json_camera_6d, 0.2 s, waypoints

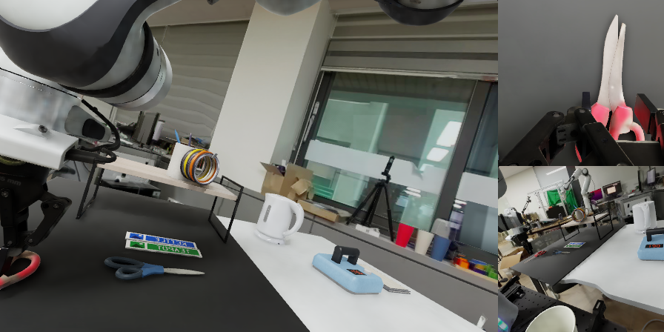R -315 111 281, -32 95 -1, -89 -30 -34, 49. Camera 264, 30 -95 0
{"arm": {"position": [-0.315, 0.111, 0.281], "rotation": [0.323, 0.094, -0.942, -0.892, -0.301, -0.336], "gripper": 0.049}}

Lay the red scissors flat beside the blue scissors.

{"arm": {"position": [-0.319, 0.101, 0.283], "rotation": [0.361, 0.117, -0.925, -0.883, -0.275, -0.380], "gripper": 0.049}}
